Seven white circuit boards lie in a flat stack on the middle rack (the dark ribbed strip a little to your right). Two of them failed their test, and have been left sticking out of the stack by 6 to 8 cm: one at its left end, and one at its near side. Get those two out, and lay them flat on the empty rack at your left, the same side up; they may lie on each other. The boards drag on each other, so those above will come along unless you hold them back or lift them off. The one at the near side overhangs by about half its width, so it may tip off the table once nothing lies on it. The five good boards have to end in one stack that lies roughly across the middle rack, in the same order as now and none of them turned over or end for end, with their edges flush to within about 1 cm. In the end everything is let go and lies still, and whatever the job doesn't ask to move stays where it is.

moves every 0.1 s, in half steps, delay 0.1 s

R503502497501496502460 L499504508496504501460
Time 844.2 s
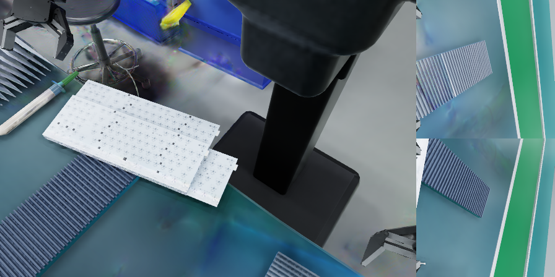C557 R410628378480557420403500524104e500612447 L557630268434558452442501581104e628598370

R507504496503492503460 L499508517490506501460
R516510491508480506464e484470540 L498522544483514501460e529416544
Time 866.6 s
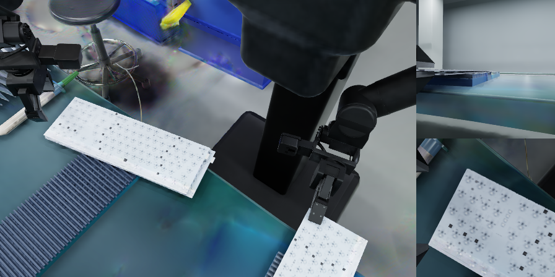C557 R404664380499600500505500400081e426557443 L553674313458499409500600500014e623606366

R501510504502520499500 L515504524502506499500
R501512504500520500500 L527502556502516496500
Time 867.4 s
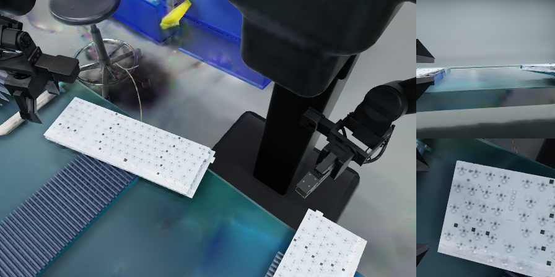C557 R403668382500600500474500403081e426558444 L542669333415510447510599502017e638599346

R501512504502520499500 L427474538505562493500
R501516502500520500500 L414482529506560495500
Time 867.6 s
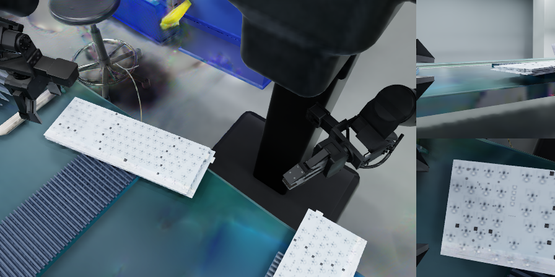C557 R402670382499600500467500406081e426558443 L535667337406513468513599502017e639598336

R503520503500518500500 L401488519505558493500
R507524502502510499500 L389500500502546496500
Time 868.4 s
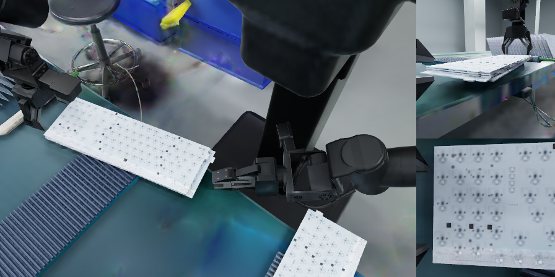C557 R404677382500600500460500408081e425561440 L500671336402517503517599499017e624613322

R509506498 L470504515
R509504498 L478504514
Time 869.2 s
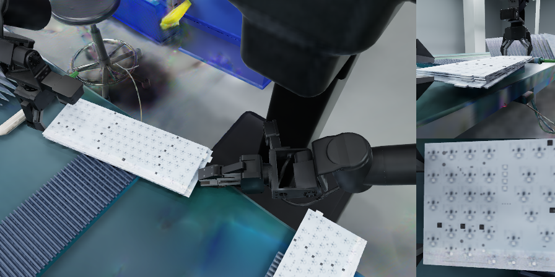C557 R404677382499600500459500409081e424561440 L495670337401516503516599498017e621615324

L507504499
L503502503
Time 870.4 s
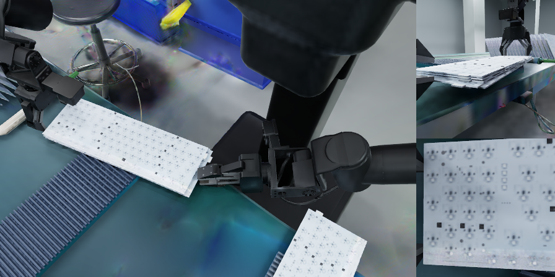C557 R404677382498600501459500409081e424561440 L494671338401516502516599498017e620616324

R508498494 L495502507
R506500492 L495502507
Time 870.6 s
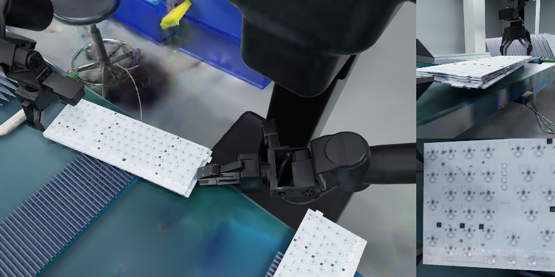C557 R405677382498600501459500409081e424561440 L494671338401516502516599498017e620616324

R505500493 L497502505
R505500493 L498502507
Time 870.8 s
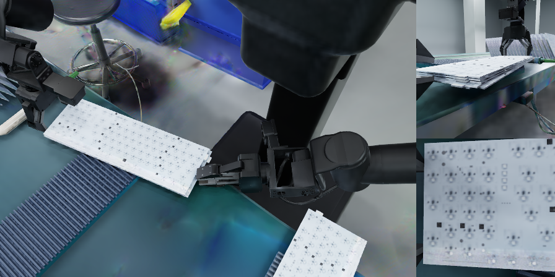C557 R405677382498600501459500409081e424561440 L494671338401516502516599498017e620616324

R505500496 L498502507
R505500496 L497502505
R503500495 L497502505
R503500495 L498502507
R505500496 L496500511
R505500496 L495498512
R503500495 L495496515
R503500495 L494496518
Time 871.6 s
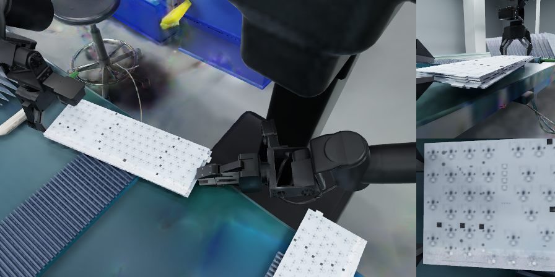C557 R405677382499600501459500409081e424561440 L494671338401516502516599498017e620616325

R505500496 L494496518
R503500497 L496498517
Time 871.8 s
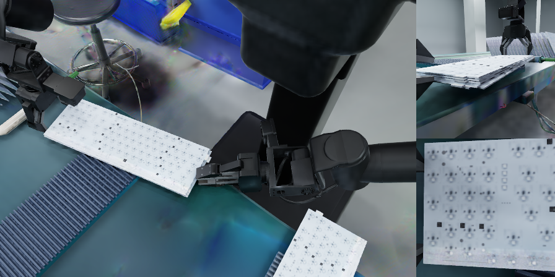C557 R405677381499600501459500409081e424561440 L494671338401517501517599498017e620616325

R503500497 L496498517
L498498513
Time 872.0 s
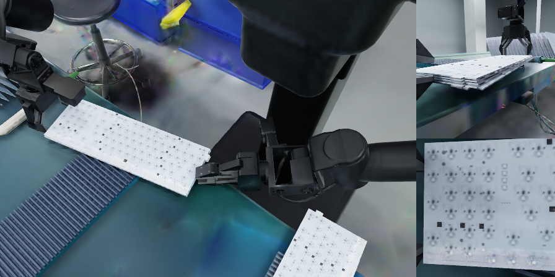C557 R405677381499600501459500409081e424561440 L494671338401517501517599498017e620616325

L498498513
L498498513
L498498513
L498498513
R494498502 L506498508
R484496506 L515498503
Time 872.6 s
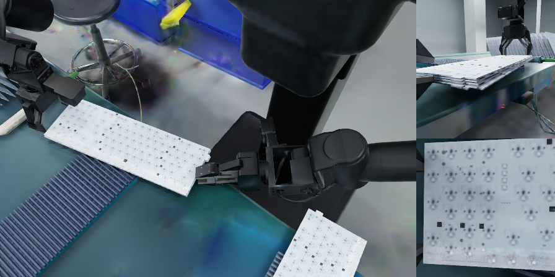C557 R405677381499600500460500409081e424561440 L494670339401517502516599498017e620616325

R482470507 L533492496
R481444508 L546486490
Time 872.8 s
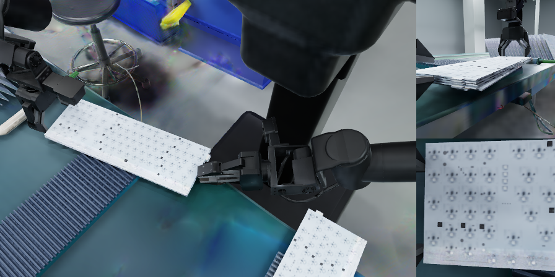C557 R405676382500600501460501408081e425560441 L496670339401516503516599498017e622614324

R483420504 L559466492
R486412502 L567450495
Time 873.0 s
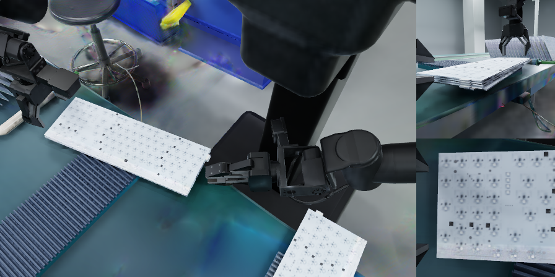C557 R404668382501600501460501408081e427558444 L502667337401516503516599498017e627610322

R486420502 L564450501
R486434502 L555458503
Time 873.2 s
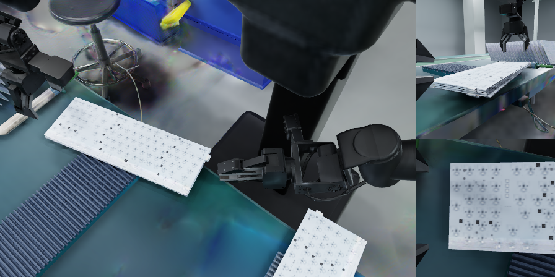C557 R404660382500600501460501408081e429555447 L508661337401516503516599498017e632605319

R490454503 L538470502
R491470502 L524482501
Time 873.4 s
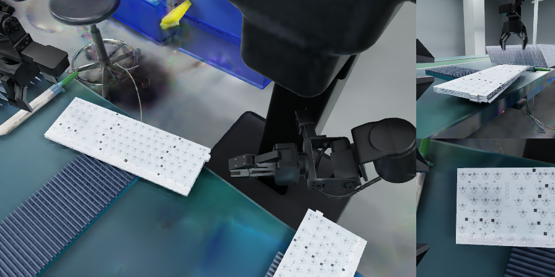C557 R403655382500600500460500408081e430554449 L513658337401516503516599498017e635601317

R493486504 L510492499
R493494504 L504498499
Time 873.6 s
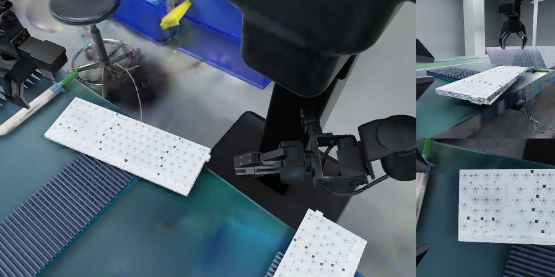C557 R403654382500600500460500408081e431553450 L514657337401516503516599498017e636600317

R491496505
R491498505
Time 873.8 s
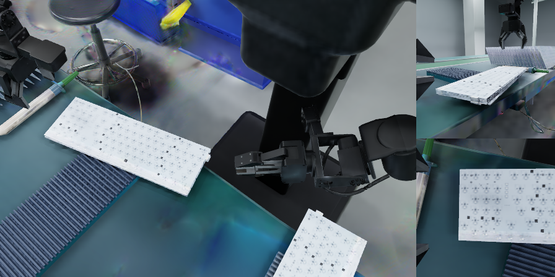C557 R403654382500600500460500408081e431553450 L514657337401516503516599498017e636599317

R491498505
R492498506
R494498505
R494498502
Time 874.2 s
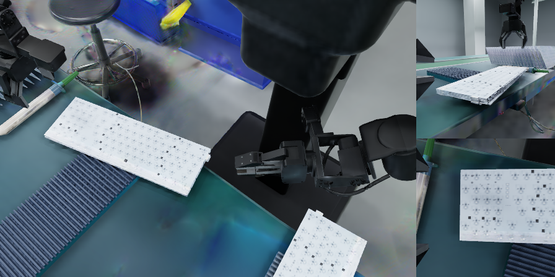C557 R403654382499600500460500409081e431553450 L514657337401516503516599499017e636599317

hold
hold
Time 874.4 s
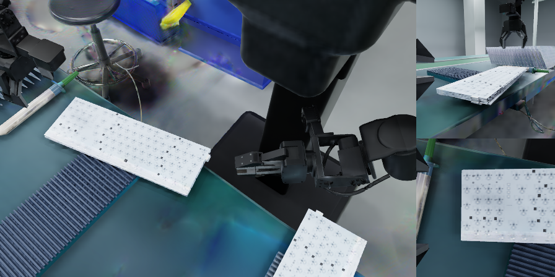C557 R402653382499600500459500409081e431553450 L514657337401516503516599499017e636599317

hold
hold
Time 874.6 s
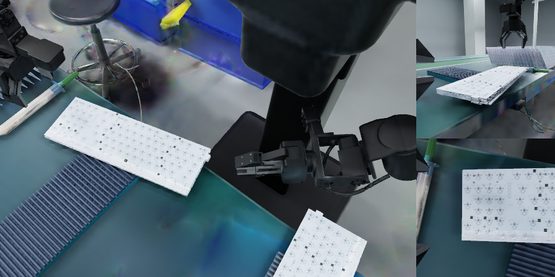C557 R402653382499600500459500409081e431553450 L514657337401516503516599499017e636599317

hold
hold
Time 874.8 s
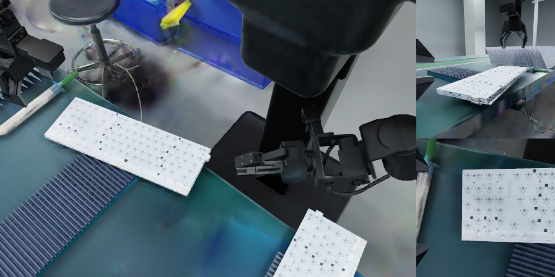C557 R402653382499600500459500409081e431553450 L514657337401516503516599499017e636599317

hold
hold
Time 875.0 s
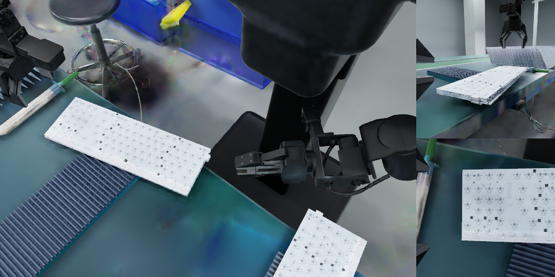C557 R402653382499600500459500409081e431553450 L514657337401516503516599499017e636599317

hold
hold
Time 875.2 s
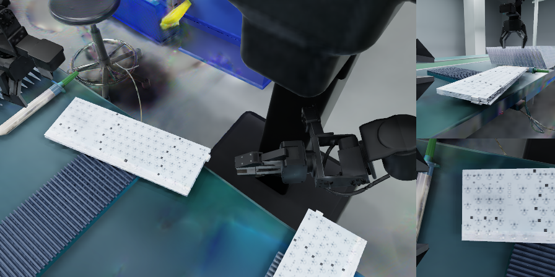C557 R402653382499600500459500409081e431553450 L514657337401516503516599499017e636599317

hold
hold
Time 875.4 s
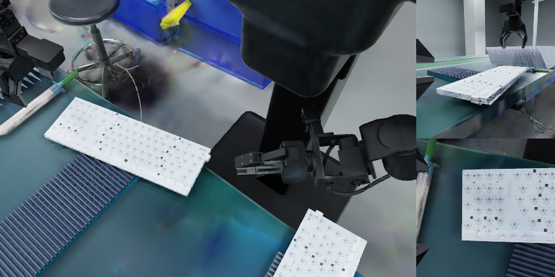C557 R402653382499600500459500409081e431553450 L514657337401516503516599499017e636599317

hold
hold
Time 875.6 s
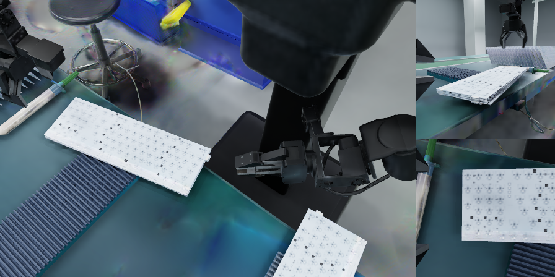C557 R402653382499600500459500409081e431553450 L514657337401516503516599499017e636599317

done
